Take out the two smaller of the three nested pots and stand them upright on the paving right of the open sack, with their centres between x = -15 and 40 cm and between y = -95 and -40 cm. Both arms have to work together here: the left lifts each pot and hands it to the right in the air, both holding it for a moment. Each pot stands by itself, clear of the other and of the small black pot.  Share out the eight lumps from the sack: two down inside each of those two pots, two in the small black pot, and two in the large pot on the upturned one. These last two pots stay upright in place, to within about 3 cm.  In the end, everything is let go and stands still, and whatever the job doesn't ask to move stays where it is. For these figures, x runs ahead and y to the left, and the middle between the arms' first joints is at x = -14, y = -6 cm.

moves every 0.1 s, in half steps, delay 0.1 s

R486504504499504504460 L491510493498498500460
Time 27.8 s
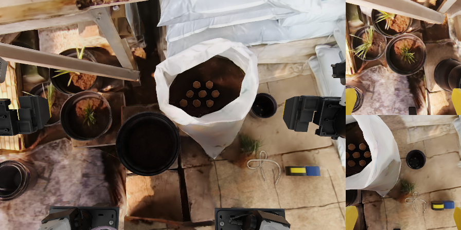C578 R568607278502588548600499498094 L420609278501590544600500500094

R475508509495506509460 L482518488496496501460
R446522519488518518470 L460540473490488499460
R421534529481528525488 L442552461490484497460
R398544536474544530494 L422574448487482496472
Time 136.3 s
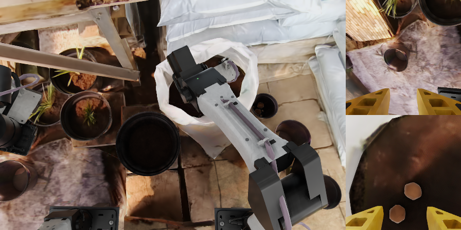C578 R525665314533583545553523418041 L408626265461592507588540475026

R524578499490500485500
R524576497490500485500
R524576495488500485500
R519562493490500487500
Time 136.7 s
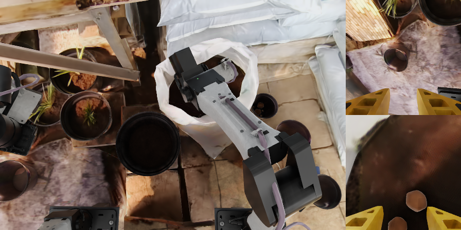C578 R526670316533582546552524418041 L408626265461592507588540475026

R515552492492500487500
R515546490492498487496
R517546488490498487500
R516546484488500487500
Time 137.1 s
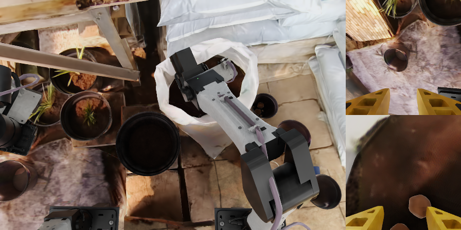C578 R526671318533582547553525419038 L408626265461592507588540475026

R518546483488500487500
R518546483488500487500
R518546483488500487500
R516540484490500489494
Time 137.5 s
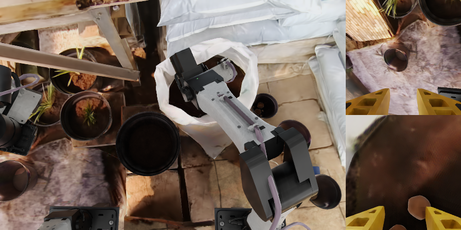C578 R526674317534583545553522418038 L408626265461592507588540475026

R511522490495500493494
R506506499
hold
hold
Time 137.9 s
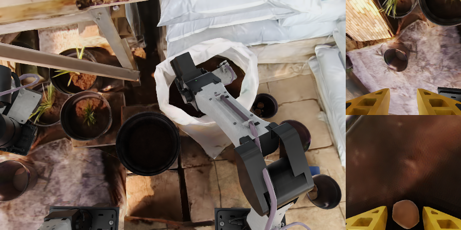C578 R528677316537582543554518418033 L408626265461592507588540475026

hold
hold
hold
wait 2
R500500498500500500478
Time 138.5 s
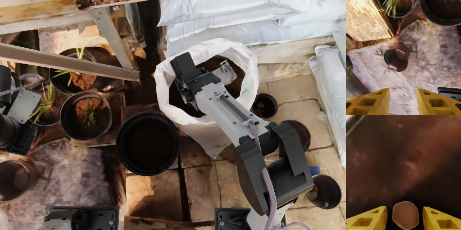C578 R528677316537582543554518418033 L408626265461592507588540475026

R498500498500500500478
R494484501502500502490
R490468501504500503495
R480426501509500507495
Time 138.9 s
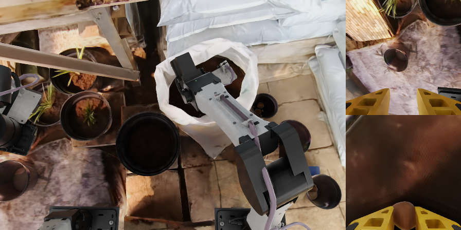C578 R528677315537582543554518418017 L408626265461592507588540475026

R468386500515500510495
R453332498522500513505
R440288502531500518500
R425282482526486515500
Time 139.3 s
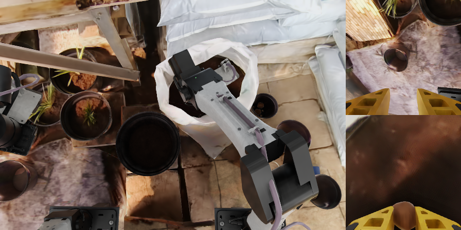C578 R526663311538583540555514418017 L408626265461592507588540475026

R420296458515474510500
R402334432500452502500
R386360418490434497500
R375380408481414496500
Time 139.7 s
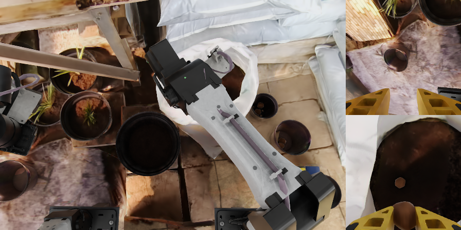C578 R515642303532584544568512428017 L408626265461592507588540475026

R372390400477402497500
R386410398471392496500
R397428395467386494500
R418464400465388495500
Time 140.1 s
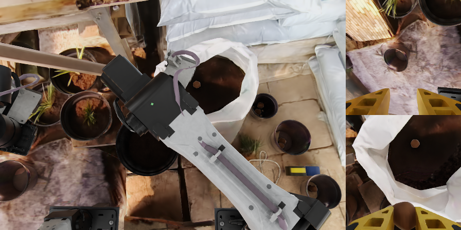C578 R495628286515590540596495474017 L408626265461592507588540475026

R429492405465394497500
R453536407463410497500
R474570409463426495500
R486592427470450500500
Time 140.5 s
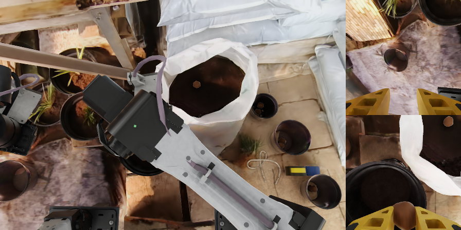C578 R488636274506597524597488521017 L408626265461592507588540475026

R488594443481468507500
R483572466492482513500
R479550481500488516500
R476530489504492518500
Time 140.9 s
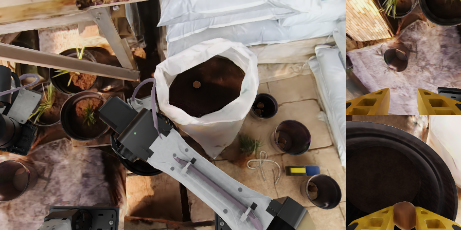C578 R486656270503598518594491532017 L408626265461592507588540475026

R481520490504494516500
R484516488502496514500
R486516488502496512500
R481514490504496512500
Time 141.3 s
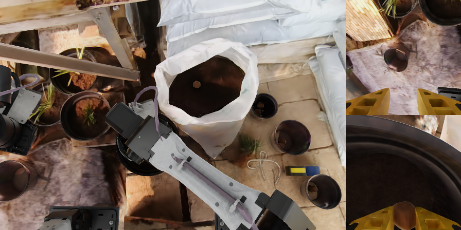C578 R485664270500598519594493533017 L408626265461592507588540475026

R475510497506496515500
R477498495504496514500
R485490490501496508500
R487482490499496506500
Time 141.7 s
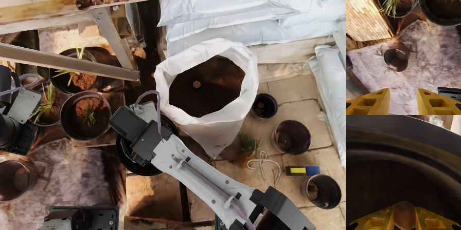C578 R484668271497598522594496533017 L408626265461592507588540475026

R485482490499496508500
R485480490501496508500
R485482490499496508500
R487482492501496506500
R489482495501498506500
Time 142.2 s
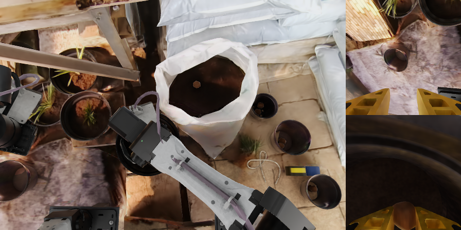C578 R483668270496598521594497534017 L408626265461592507588540475026

R494482499
R494484501
R496488503
R498494502
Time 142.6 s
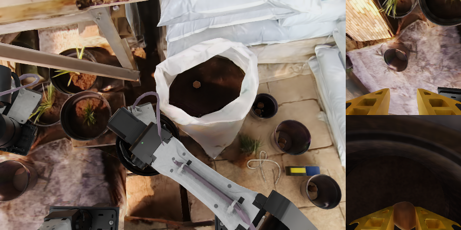C578 R482666269494598521594499534017 L408626265461592507588540475026

R498496502
R498496502
R498496502
R498496502
R498496502
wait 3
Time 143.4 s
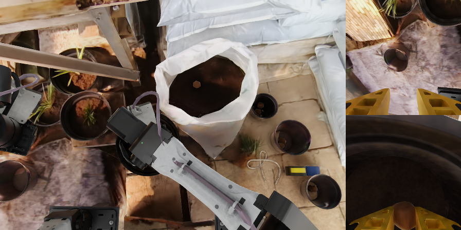C578 R482666269493597521594499534017 L408626265461592507588540475026

hold
R495486505502500502514
R491472507505500505512
R482436515507500509506
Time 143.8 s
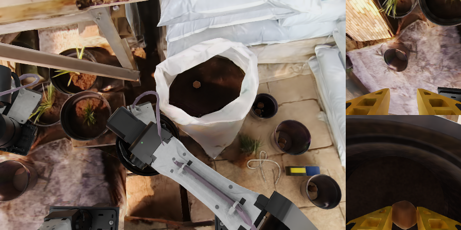C578 R482665270493597521594499534025 L408626265461592507588540475026

R476406517510500511500
R472374520510500513514
R476358517510500513514
R486356516508502511507
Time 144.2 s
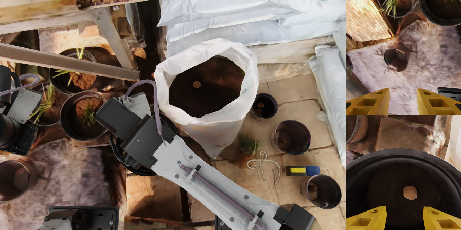C578 R479648272489596525594502535038 L408626265461592507588540475026

R494362517505504509500
R529404520500518502500
R558452529496528497500
R597518550491550493500
